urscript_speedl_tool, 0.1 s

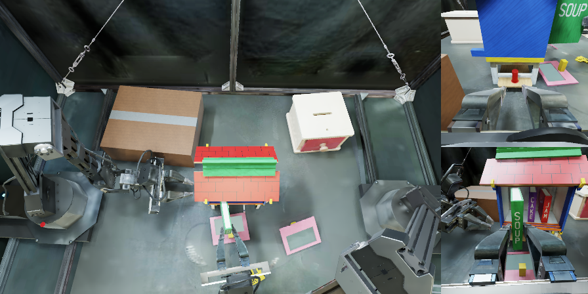R 9 665 88, -17 -1 99, 99 0 17, 16. L -100 748 216, 96 29 0, 0 -2 -100, 22. Camera 792, -1 91 42, 100 1 0

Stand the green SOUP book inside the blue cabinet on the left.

speedl(in_tool([0.000, -0.004, 0.021, 0.00, 0.00, 0.00]), a=5) # right
rq_move(255) # right
speedl(in_tool([0.000, 0.000, 0.000, 0.00, 0.00, 0.00]), a=5) # left
rq_move(157) # left
